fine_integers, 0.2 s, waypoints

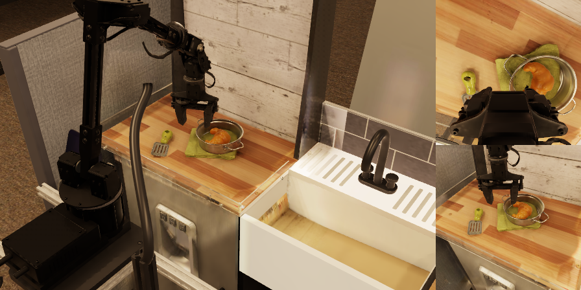R 313 45 62, 0 -1 -100, 41 -91 1, 43. Camera -404 -591 673, 64 51 -58, 62 -78 -1
31302,4450,6160,30653,6565,5,4318

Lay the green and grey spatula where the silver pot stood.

30001,7264,6092,30671,6784,338,4343
